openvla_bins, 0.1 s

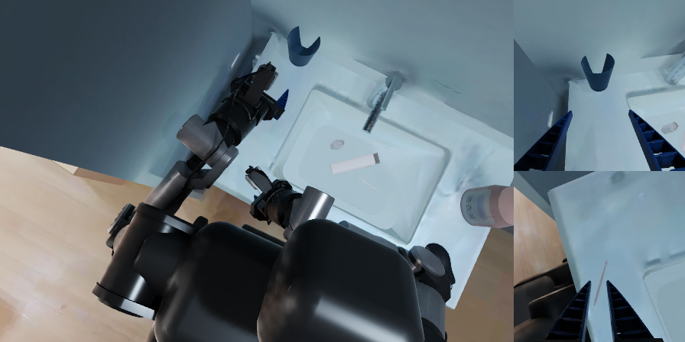R 10 64 1040, -36 -13 92, 71 -69 18, 23. L 37 -219 951, 49 -63 61, 82 57 -7, 80. Camera 1173, 0 -12 -99

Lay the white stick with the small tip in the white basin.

127 127 129 128 128 128 60 128 128 128 128 128 128 201
